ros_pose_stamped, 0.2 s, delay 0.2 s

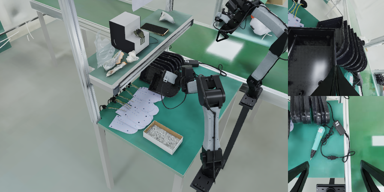R 281 -352 302, 46 3 -89, 1 -100 -2, 98. L 435 -58 111, 82 -40 -41, 5 -66 75, 2. Camera -85 952 1059, 41 -59 -70, -82 -58 0
right_pose: {position: {x: 0.2808, y: -0.3515, z: 0.3023}, orientation: {x: -0.971, y: -0.003, z: -0.237, w: 0.012}}
right_gripper: {position: 0.0982}
left_pose: {position: {x: 0.4351, y: -0.0580, z: 0.1111}, orientation: {x: 0.812, y: 0.212, z: 0.414, w: 0.352}}
left_gripper: {position: 0.0021}

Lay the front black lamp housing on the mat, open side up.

left_pose: {position: {x: 0.3890, y: -0.0486, z: 0.1333}, orientation: {x: 0.831, y: 0.166, z: 0.468, w: 0.251}}
left_gripper: {position: 0.0000}
